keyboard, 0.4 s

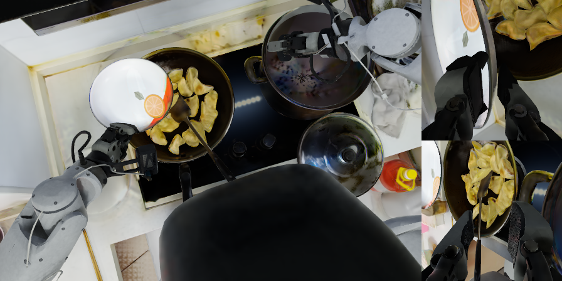R 147 666 339, -74 63 24, 67 68 28, 33. L -196 735 162, 31 61 73, -2 77 -64, 8. Camera 995, 0 98 18, 100 0 0

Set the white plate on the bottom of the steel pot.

R> a29 f6 w4 k5 j6 x1 L> d80 r12 w37 e3 x8
